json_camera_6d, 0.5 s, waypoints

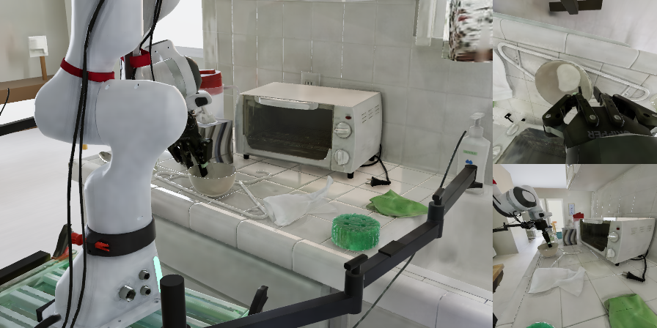R -126 20 1450, 25 89 39, -84 0 54, 35. Camera 529, -1 -95 -32
{"arm": {"position": [-0.126, 0.020, 1.450], "rotation": [-0.481, 0.462, -0.745, -0.840, 0.001, 0.543], "gripper": 0.035}}

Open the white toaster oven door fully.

{"arm": {"position": [-0.132, -0.016, 1.442], "rotation": [-0.490, 0.454, -0.744, -0.836, -0.006, 0.548], "gripper": 0.035}}
